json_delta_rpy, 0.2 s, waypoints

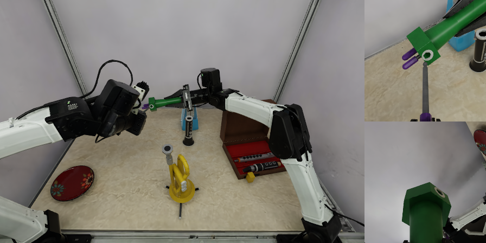R 411 61 276, -12 98 -12, -60 -17 -78, 26. L 292 151 303, 85 -16 -50, -34 -90 -27, 9. Camera -170 7 659, 77 0 -64, 0 -100 0

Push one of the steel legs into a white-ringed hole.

{"right": {"rotation": {"roll": 0.1, "pitch": -0.1, "yaw": 0.0}, "grip": 0.19}, "left": {"position": {"x": 4.8, "y": -1.5, "z": -0.2}, "rotation": {"roll": 1.1, "pitch": -0.1, "yaw": -0.5}, "grip": 0.03}}
